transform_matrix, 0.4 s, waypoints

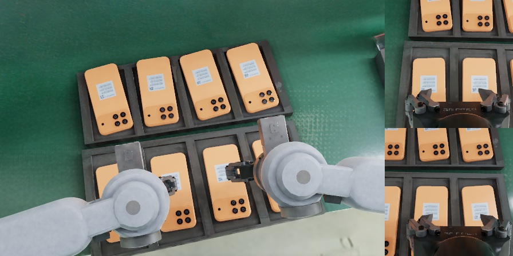R 329 -121 76, 30 0 -95, 1 -100 0, 87. L 321 109 73, 30 2 -95, 4 -100 -1, 87. Camera 101 43 1022, 33 -5 -94, -16 -99 0
right matrix: 0.952 0.013 0.305 0.329 0.012 -1.000 0.004 -0.121 0.305 0.000 -0.952 0.076; gripper: 0.087
left matrix: 0.953 0.035 0.300 0.321 0.031 -0.999 0.017 0.109 0.301 -0.007 -0.954 0.073; gripper: 0.087

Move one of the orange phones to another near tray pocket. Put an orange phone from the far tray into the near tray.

right matrix: 0.955 0.023 0.295 0.302 0.020 -1.000 0.012 -0.121 0.296 -0.005 -0.955 0.062; gripper: 0.086
left matrix: 0.955 0.027 0.295 0.298 0.025 -1.000 0.010 0.107 0.295 -0.003 -0.955 0.061; gripper: 0.086
